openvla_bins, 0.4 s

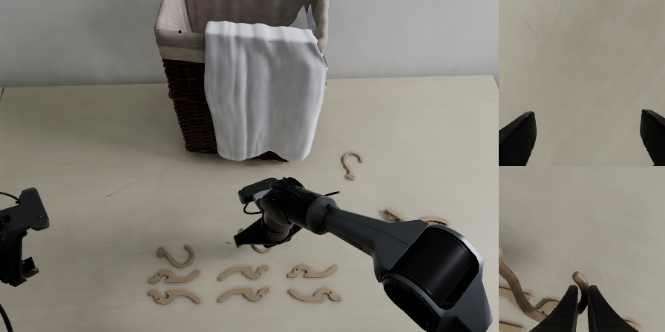R 48 157 824, -2 47 88, 95 -27 17, 7. L -431 166 738, -3 46 89, 54 75 -38, 79. Camera 855, 1 -48 -88

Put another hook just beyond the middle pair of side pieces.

113 136 138 128 121 113 0 128 128 128 128 128 128 205
